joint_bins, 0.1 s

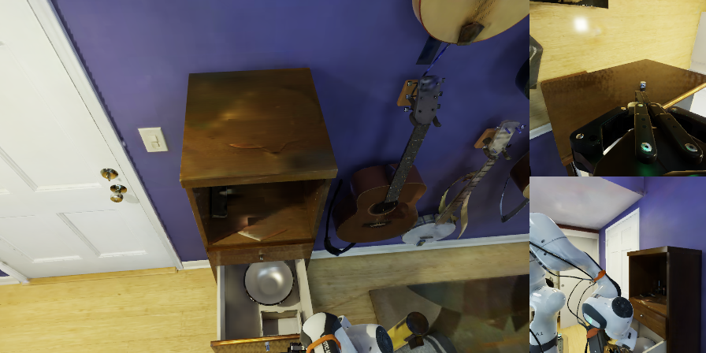R joints 34 -23 -84 -156 7 132 -49, 286 -151 94, 11 56 -82, -3 83 56, 0. Camera 94 -65 1204, 61 -2 -79, -3 -100 0

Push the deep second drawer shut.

146 125 111 130 126 134 130 1
